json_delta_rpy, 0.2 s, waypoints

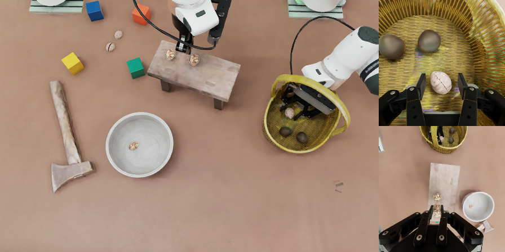R 394 27 278, 0 0 -100, 97 -25 0, 26. L 489 374 25, 30 -37 -88, -50 -85 19, 55. Camera 873 49 1033, -31 -2 -95, -3 100 -1

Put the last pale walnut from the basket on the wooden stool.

{"right": {"position": {"x": 0.3, "y": -0.2, "z": -0.5}, "rotation": {"roll": 0.0, "pitch": -0.3, "yaw": -0.7}, "grip": 0.00}, "left": {"position": {"x": -2.1, "y": 2.3, "z": 1.7}, "rotation": {"roll": 0.2, "pitch": -0.4, "yaw": 0.5}}}
